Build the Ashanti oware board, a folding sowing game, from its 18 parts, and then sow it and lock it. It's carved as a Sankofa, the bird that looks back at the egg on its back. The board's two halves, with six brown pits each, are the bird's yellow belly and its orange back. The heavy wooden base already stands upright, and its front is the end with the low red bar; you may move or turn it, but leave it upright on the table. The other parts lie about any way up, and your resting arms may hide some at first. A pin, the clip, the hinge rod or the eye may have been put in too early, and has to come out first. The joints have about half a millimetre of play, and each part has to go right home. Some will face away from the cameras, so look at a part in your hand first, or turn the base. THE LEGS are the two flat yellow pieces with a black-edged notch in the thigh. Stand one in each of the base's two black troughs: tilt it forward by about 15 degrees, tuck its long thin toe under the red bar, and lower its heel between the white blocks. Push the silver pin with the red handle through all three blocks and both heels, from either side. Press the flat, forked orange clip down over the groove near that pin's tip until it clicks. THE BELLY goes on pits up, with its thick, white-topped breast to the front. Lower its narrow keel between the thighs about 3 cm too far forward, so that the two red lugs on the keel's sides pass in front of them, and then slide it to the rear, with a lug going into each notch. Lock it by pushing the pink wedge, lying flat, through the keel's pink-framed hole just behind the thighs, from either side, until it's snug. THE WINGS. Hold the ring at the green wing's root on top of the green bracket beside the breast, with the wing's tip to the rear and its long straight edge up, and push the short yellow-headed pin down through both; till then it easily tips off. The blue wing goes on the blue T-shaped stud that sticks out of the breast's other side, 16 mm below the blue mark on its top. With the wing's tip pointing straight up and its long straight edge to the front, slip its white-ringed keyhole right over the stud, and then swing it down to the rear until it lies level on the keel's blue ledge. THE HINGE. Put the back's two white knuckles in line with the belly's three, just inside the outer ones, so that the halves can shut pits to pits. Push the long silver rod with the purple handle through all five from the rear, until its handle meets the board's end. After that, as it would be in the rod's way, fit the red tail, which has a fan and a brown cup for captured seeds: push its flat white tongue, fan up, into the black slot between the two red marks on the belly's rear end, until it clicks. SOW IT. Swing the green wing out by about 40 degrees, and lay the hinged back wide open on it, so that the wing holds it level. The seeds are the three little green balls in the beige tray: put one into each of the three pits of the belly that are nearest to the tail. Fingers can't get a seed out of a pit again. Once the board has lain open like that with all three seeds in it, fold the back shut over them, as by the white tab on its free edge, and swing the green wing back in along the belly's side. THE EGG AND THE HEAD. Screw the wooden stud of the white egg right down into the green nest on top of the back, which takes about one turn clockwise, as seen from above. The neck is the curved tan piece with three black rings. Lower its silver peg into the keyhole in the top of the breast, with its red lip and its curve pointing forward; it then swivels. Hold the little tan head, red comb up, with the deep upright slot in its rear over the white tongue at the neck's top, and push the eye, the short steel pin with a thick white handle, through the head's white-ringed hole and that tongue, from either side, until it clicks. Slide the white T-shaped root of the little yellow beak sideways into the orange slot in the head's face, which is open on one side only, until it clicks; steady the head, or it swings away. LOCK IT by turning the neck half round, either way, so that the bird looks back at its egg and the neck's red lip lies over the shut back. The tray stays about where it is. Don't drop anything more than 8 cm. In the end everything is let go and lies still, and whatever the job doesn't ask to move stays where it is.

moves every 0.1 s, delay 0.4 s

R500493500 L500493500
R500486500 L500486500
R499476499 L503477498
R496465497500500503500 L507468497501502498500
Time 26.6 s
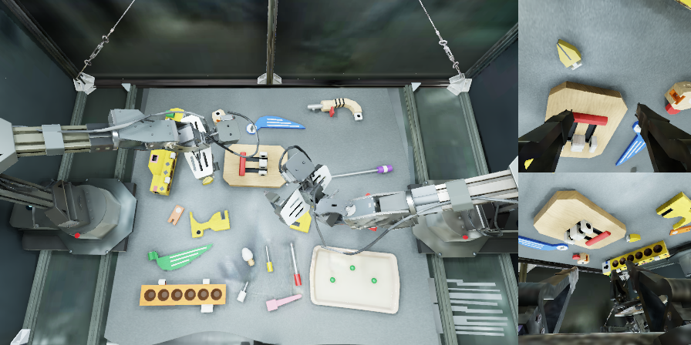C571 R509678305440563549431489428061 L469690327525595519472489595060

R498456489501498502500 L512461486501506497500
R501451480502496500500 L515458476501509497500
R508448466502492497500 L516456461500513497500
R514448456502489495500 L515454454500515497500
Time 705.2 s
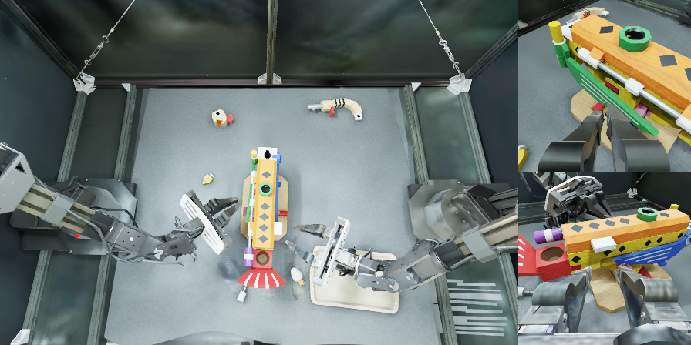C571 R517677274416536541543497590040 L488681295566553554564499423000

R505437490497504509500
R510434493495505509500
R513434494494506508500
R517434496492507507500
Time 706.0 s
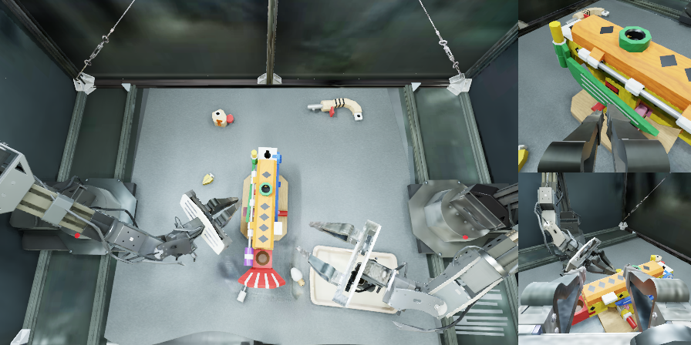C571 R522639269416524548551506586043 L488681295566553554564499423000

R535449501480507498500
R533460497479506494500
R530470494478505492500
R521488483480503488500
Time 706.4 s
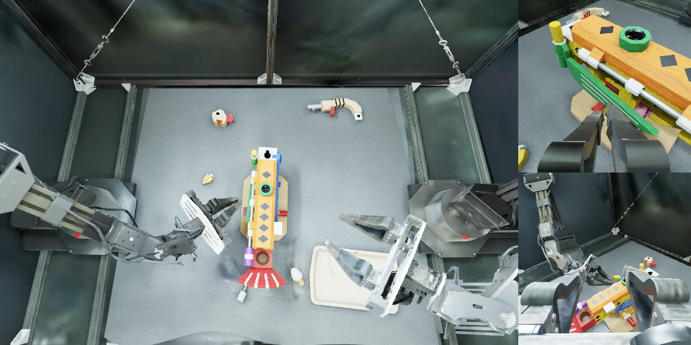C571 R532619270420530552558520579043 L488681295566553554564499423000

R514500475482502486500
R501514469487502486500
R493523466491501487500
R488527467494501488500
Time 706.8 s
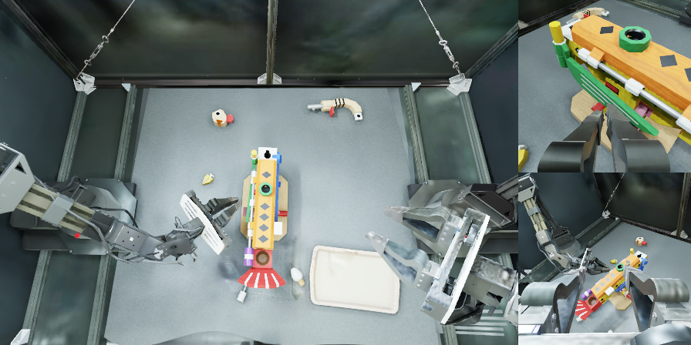C571 R543608269428550548566531568043 L488681295566553554564499423000

R485529472495502490500
R483532476496503491500
R482533479497503492500
R486521486498502495500
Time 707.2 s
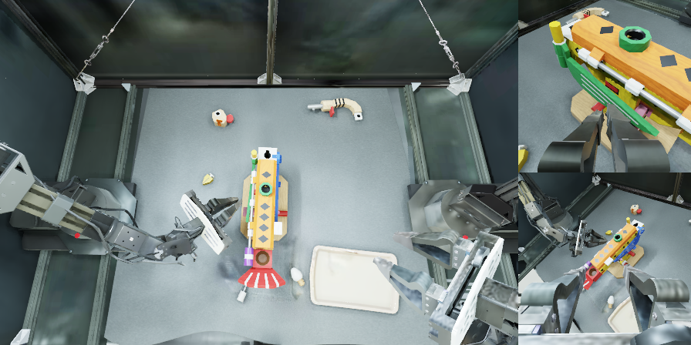C571 R543615258438567542572527564043 L488681295566553554564499423000

R486522487498502496500
R484527486497502496500
R482534485498503495500
R486523490498502497500
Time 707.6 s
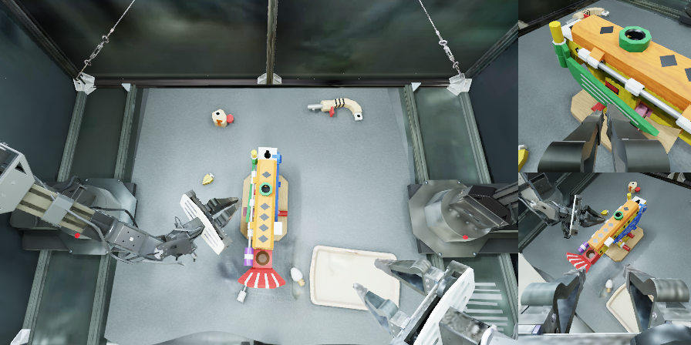C571 R539626252447574542576519562043 L488681295566553554564499423000

R487523492498502497500
R486529492498503497500
R484537490498503496500
R488526494498502497500
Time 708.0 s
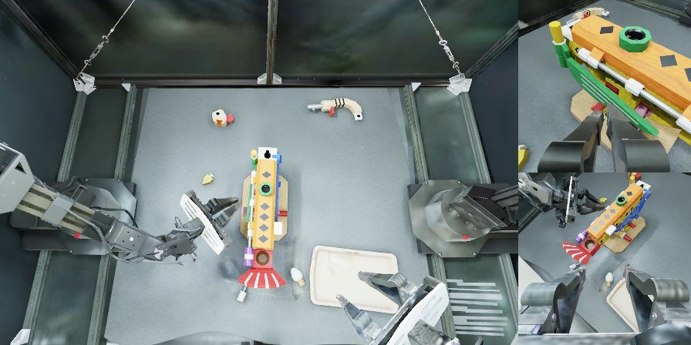C571 R535636248452577543578514561043 L488681295566553554564499423000

R489528496499502496500
R489534497499503496500
R488541497499503495500
R492529498499503497500
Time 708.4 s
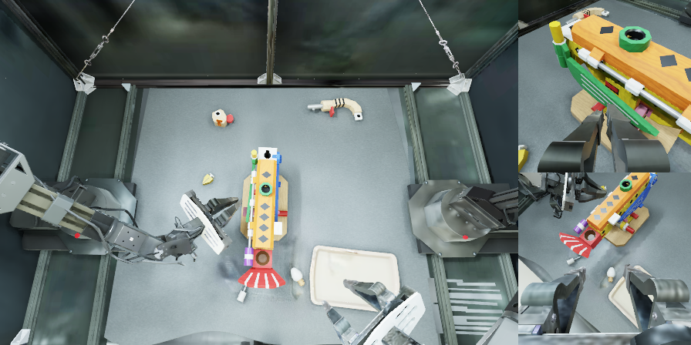C571 R531645244456579542579512560043 L488681295566553554564499423000

R492529500499503497500
R492534501499502497500
R491542501499503496500
R493529501499503498500
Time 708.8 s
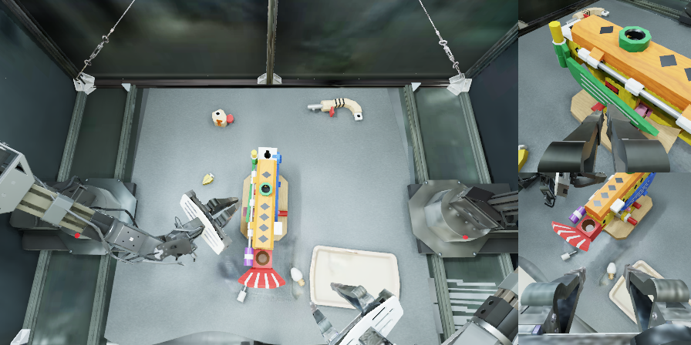C571 R528656243461581543581507559043 L488681295566553554564499423000

R495530503499503498500
R495535504499502497500
R495539504499502497500
R496541506498503497500
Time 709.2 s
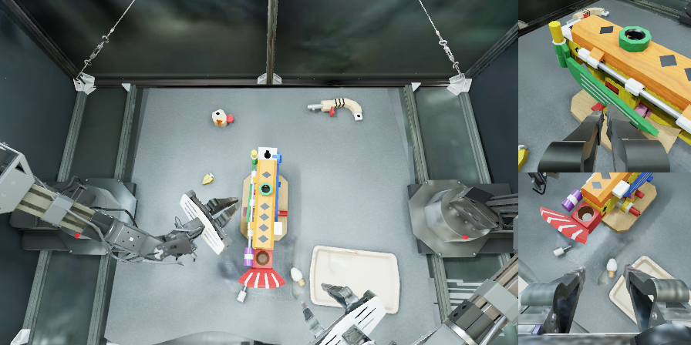C571 R526668243465583544582504557043 L488681295566553554564499423000

R497541507498503497500
R498533506498503498500
R500529506499502498500
R500525506498502499500
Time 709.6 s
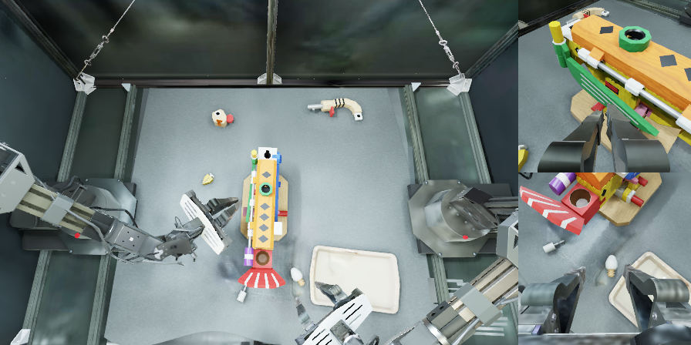C571 R525680244469584544583501556043 L488681295566553554564499423000

R501524505498502498500
R500515504
R501512504
R501512504
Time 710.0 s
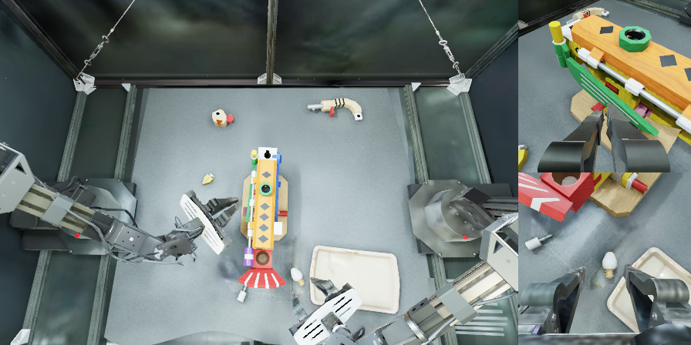C571 R525690246472585544583499556043 L488681295566553554564499423000

R501512504
R500512504
R500509505
R500509504
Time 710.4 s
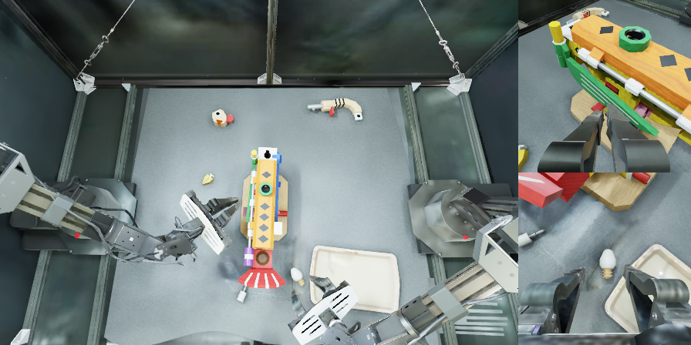C571 R525695247473586544583498555043 L488681295566553554564499423000

R500508504499502500500
R500509504
R500506504
R500504503
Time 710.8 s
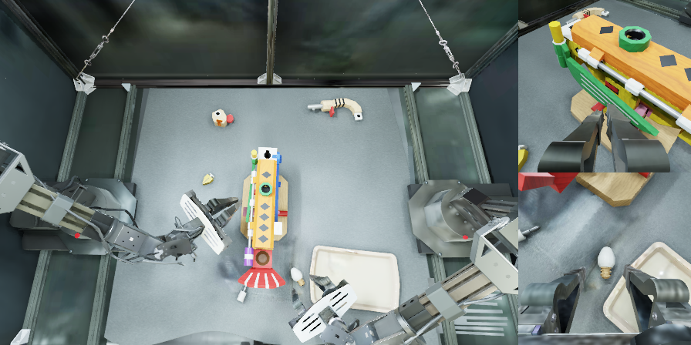C571 R526698247473586544583498555043 L488681295566553554564499423000

R500502502
R499502502
R499501502
hold
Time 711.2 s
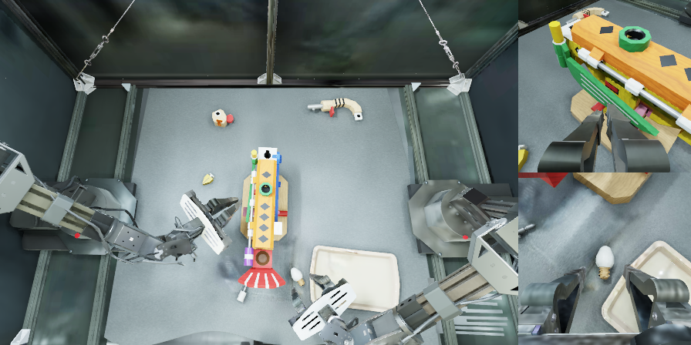C571 R526700248474586544583498555043 L488681295566553554564499423000

hold
hold
hold
hold
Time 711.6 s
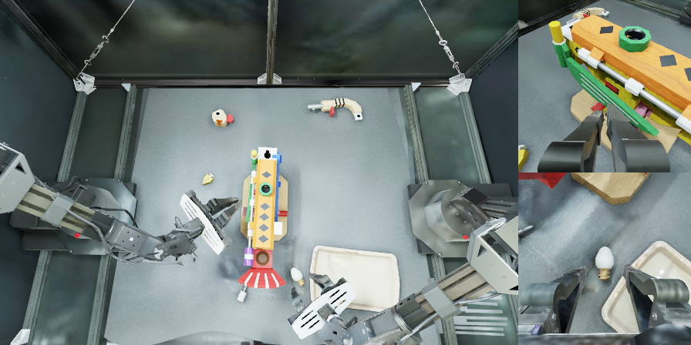C571 R526700248474586544584498554043 L488681295566553554564499423000

R499505502
R497510505499501500500
R496513507
R496513509
R497509506
R497507504
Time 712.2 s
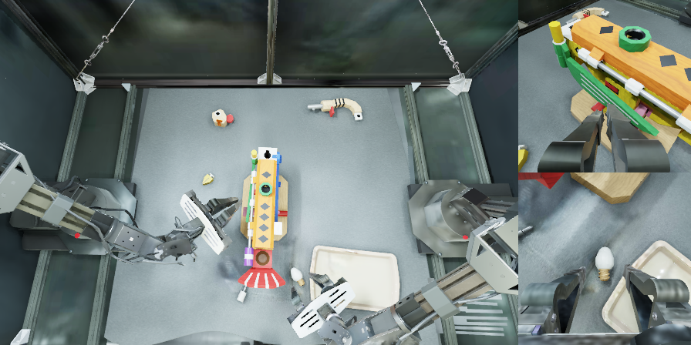C571 R525702249474587543584499554043 L488681295566553554564499423000

R498507503
R499506504
R498506504
R498506504
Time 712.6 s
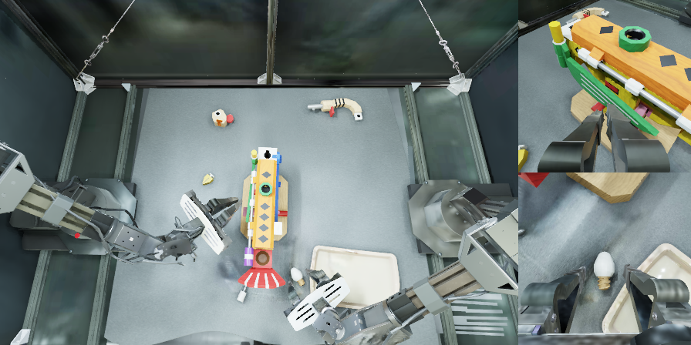C571 R524705251475587543585499553043 L488681295566553554564499423000

R498505504
R499503503
R500501502
hold
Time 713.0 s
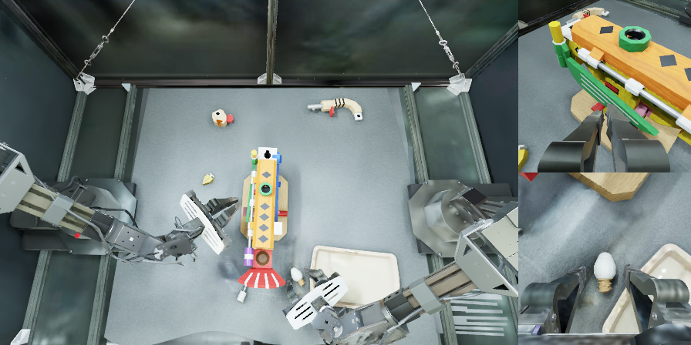C571 R524707252474587543585499553043 L488681295566553554564499423000

hold
hold
hold
R499500500500500500460
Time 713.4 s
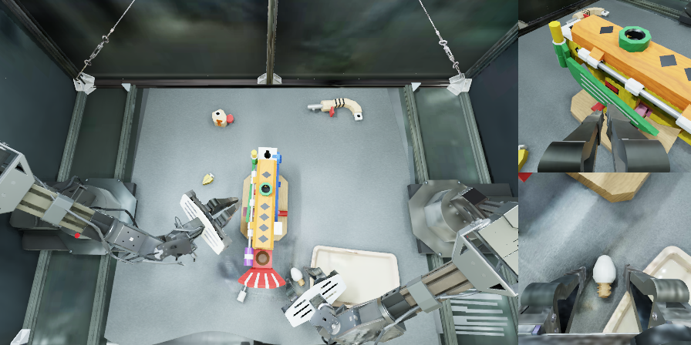C571 R524708252474587543585499553043 L488681295566553554564499423000

R499500500500500500460
R499500500500500500471
R500500500500501500476
R500500500500500499476
R500500499500500499476
R500495499
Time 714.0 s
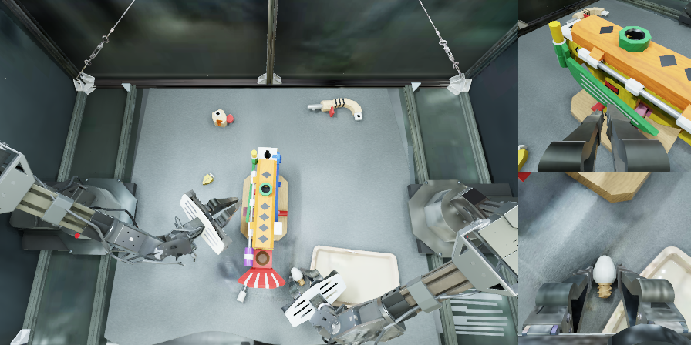C571 R524708252474587543585499553025 L488681295566553554564499423000

R499491499
R498486499
R497481498
R496478498
R496476498
R496481497
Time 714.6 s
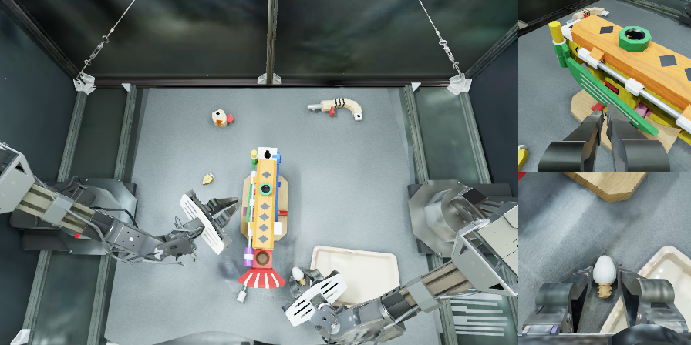C571 R525708253477587544585496552025 L488681295566553554564499423000

R497486497
R497490497
R496491498
R496491498
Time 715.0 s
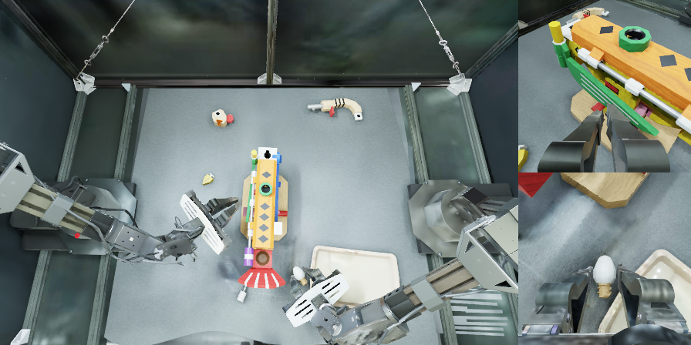C571 R524703253477587544585496552025 L488681295566553554564499423000

R496491498
R498494498
R498496498
R499498499
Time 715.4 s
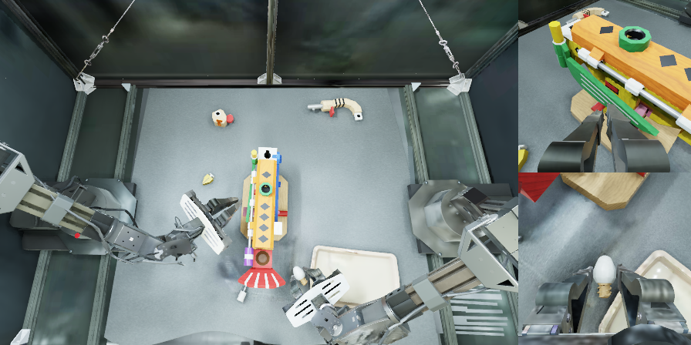C571 R524702253477587544585497552025 L488681295566553554564499423000

hold
hold
hold
L499493499499499499540
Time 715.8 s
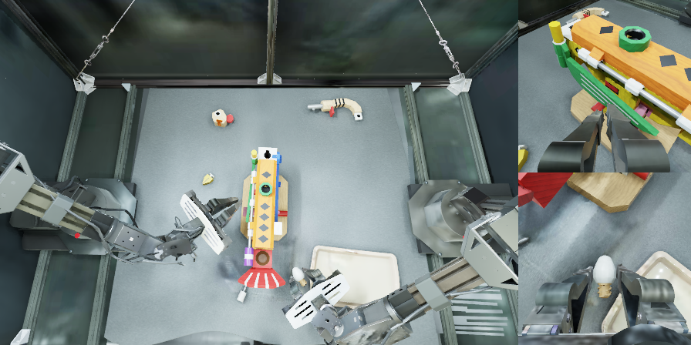C571 R524701252475587543585498553025 L488681295566553554564499423000

L498486498499498498540
L498480497496495495533
L499477497493492493513
L500477499490489491500
L501476501488487490500
L501478503487486489500
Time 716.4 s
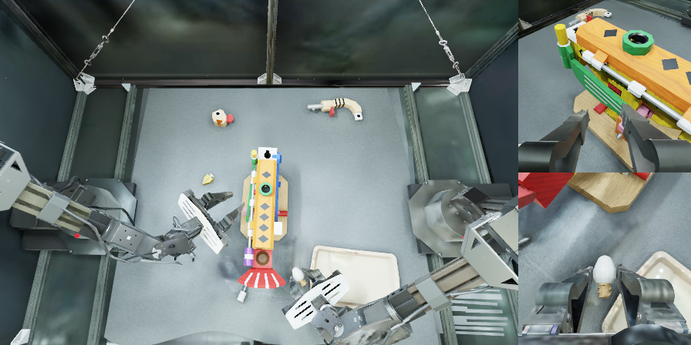C571 R524701252475587543585498553025 L487679295565552555566497425040

L501479503486485489500
L500481505485485489500
L500482505485484488500
L500484507485483489500
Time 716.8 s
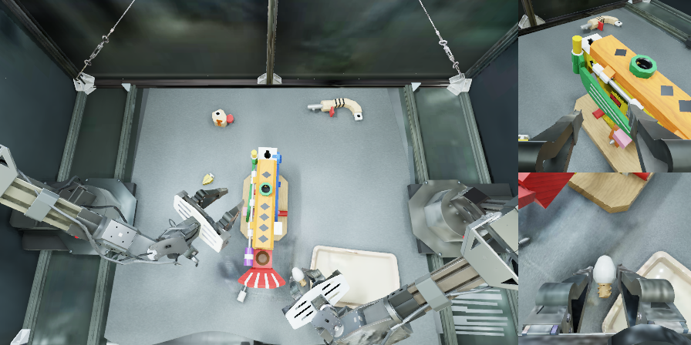C571 R524701252475587543585498553025 L486671296561553559576479439042

L501484507485483489500
L501485507484484489500
L501485507484484488500
L500486507485483488500
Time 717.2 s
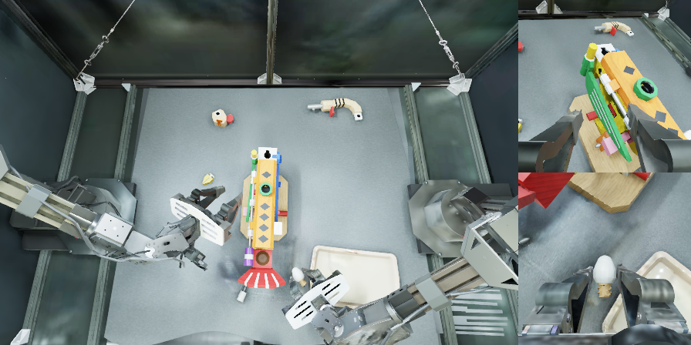C571 R524701252475587543585498553025 L485667297558555560582463456042

L500486506485483489500
L501487505485484489500
L501487506485483489500
L501488506485483489500
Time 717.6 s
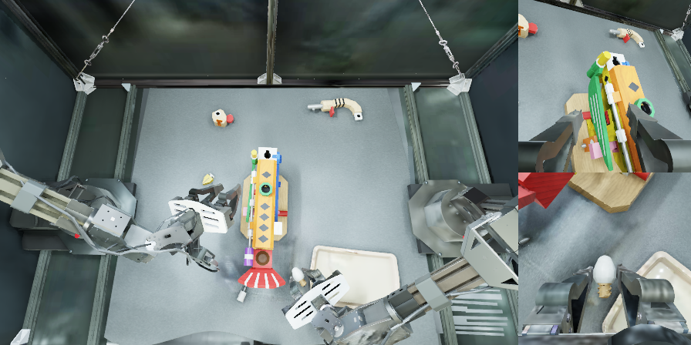C571 R524701252475587543585498553025 L484664299552560561582446483042

L501488505485483489500
L500488504485483488500
L501488504485483488500
L501488503485483489500
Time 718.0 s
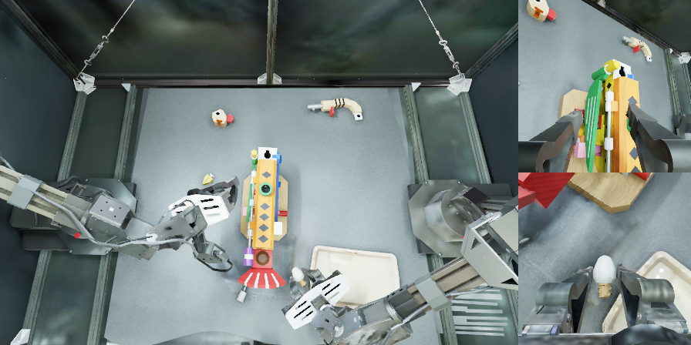C571 R524701252475587543585498553025 L483661301547564561578437505042

L502488503485483489500
L502488503486483489500
L502487503486483488500
L502488503486483488500
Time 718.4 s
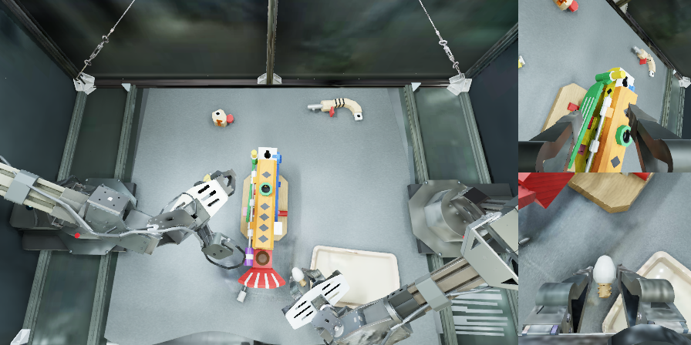C571 R524701252475587543585498553025 L482659302542569559566432531042

L502488502486482489500
L502489502486482489500
L503488502486482489500
L503489501486483489500
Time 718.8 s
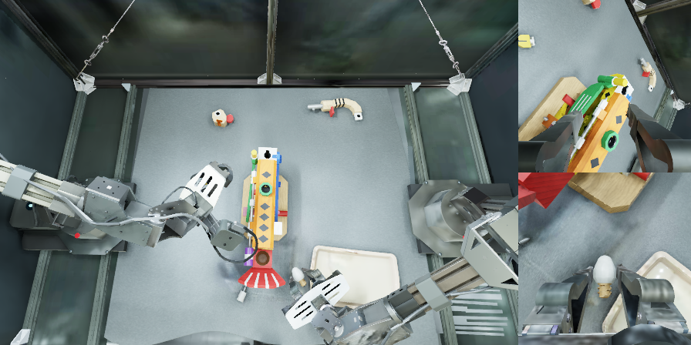C571 R524701252475587543585498553025 L481658303539573556550432554042

L503488501486482489500
R502494495 L503488501486482489500
R504489491 L504488501486482490500
R507480483498501501490 L504487501486482490500
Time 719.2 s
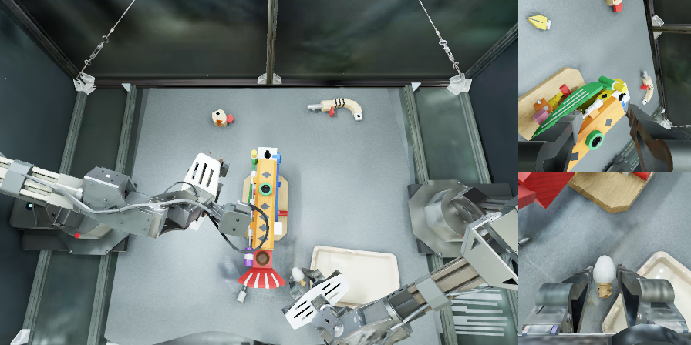C571 R523701252475587543585498553025 L481656303535578552529438573042

R509472476496501501490 L504488501487482490500
R511467474493500501490 L504489500488484491500
R512465475492500500490 L504490500489486492500
R511467478492500500490 L505490501491487493500
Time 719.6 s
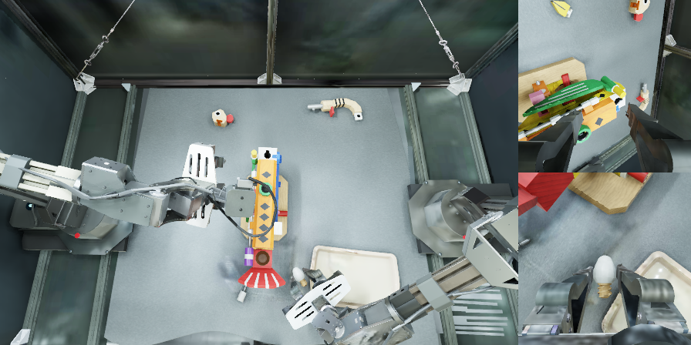C571 R524698251476587543586498551025 L480654303532582547506449586042

R511467479491500500490 L505490501492488493500
R512465480490499500490 L505490500492488493500
R514463479489498499490 L505491500491488493500
R510474485493498500490 L505492501494491495500
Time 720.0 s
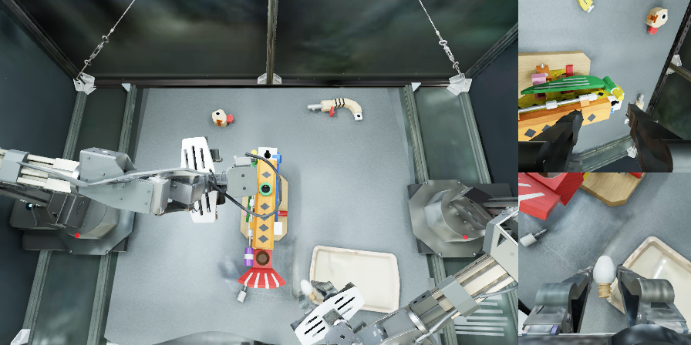C571 R528686244476590536586503551025 L480652303530586542486461591042

R510474486493498500490 L505492501494491495500
R512471487491497500490 L506491500493490494500
R514463485489497500490 L506491501492488494500
R510474489492498500490 L505493501494492495500
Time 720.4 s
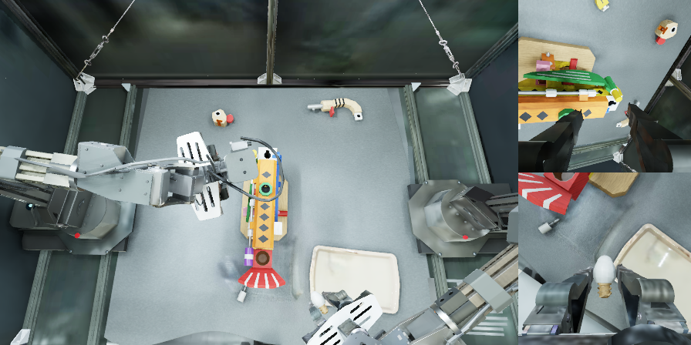C571 R532674238476594525585509551025 L480651303529588538471470591042

R510474492493497500490 L506493501494492495500
R511469492492496501490 L506492500493490495500
R513461493491495502490 L506491501492488494500
R509474494493497501490 L506493501495492496500
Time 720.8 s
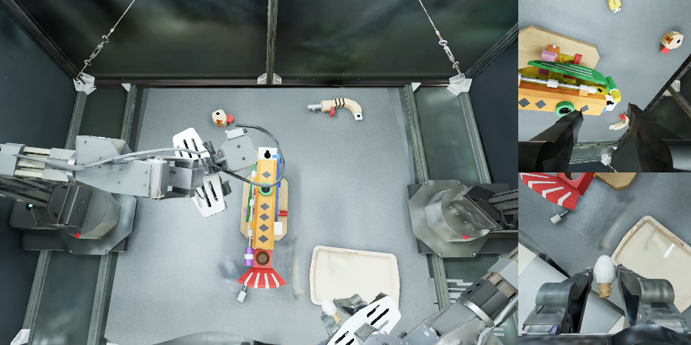C571 R535663236474595515584514553025 L481650302529589534460479589042

R508475499494497502490 L506493501494492496500
R508471504495496503490 L507493501493490495500
R510463508494495504490 L507493501492488495500
R506475505496497503490 L506494502495491496500
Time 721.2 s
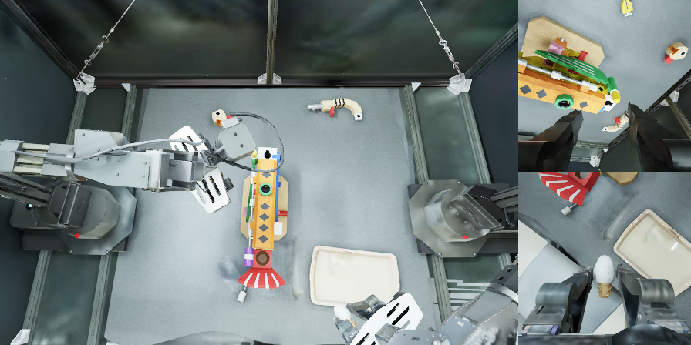C571 R539653235472596506581520555025 L481648302529590531450487586042

R502479511498498504490 L506494501494491496500
R499479519501498506490 L507492500493490496500
R499477524502498507490 L507492501492489496500
R498486519502500504490 L506493502495492496500
